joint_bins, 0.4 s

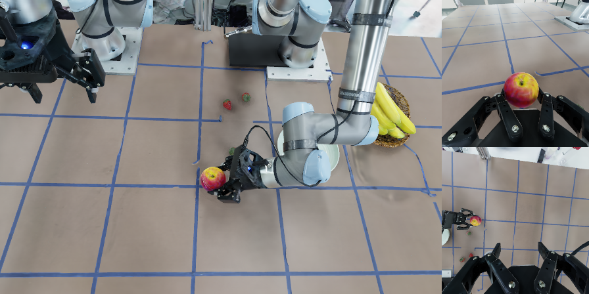R joints 93 -85 80 -89 -94 -3, 537 -235 377, 5 -5 -100, 10 -99 5, 88. L joints -90 -124 -105 -54 42 107, 547 44 36, -15 -74 -65, -98 20 0, 67. Camera 869 13 802, -49 6 -87, 1 100 6

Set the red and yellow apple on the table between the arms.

128 128 128 128 128 128 255 128 128 128 128 128 128 98
